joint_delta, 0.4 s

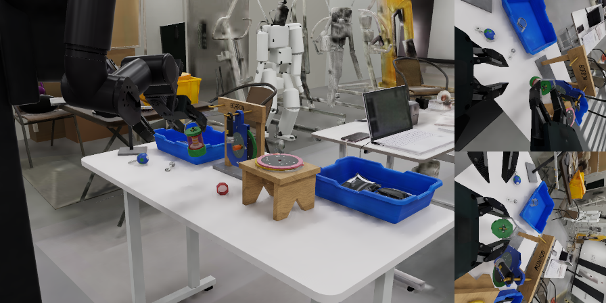R joints 7 0 36 -112 12 51 -3, 413 54 184, 70 30 -65, 49 -86 13, 65. L joints 1 61 -38 -126 57 41 21, 323 167 158, 46 -32 -83, -57 -82 0, 46. Camera -436 -1059 540, 64 71 -30, 75 -67 -1

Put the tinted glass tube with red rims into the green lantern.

R515498512619427218351459 L500500500500500500500499
